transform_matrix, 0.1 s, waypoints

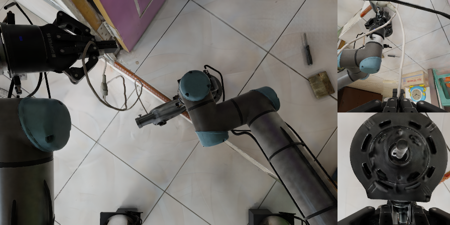R 525 47 262, 1 0 -100, -93 -37 -1, 28. L 571 225 694, 23 -81 -54, 96 28 -1, 4. Camera 412 106 1130, 8 1 -100, 1 -100 -1
right matrix: 0.365 -0.931 0.007 0.525 -0.931 -0.365 0.002 0.047 0.000 -0.007 -1.000 0.262; gripper: 0.028
left matrix: -0.153 0.961 0.232 0.571 0.515 0.278 -0.811 0.225 -0.844 -0.005 -0.537 0.694; gripper: 0.004

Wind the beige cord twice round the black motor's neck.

right matrix: 0.353 -0.936 0.005 0.525 -0.936 -0.353 0.001 0.047 0.001 -0.005 -1.000 0.262; gripper: 0.041
left matrix: -0.150 0.962 0.229 0.571 0.516 0.274 -0.812 0.225 -0.844 -0.004 -0.537 0.694; gripper: 0.000
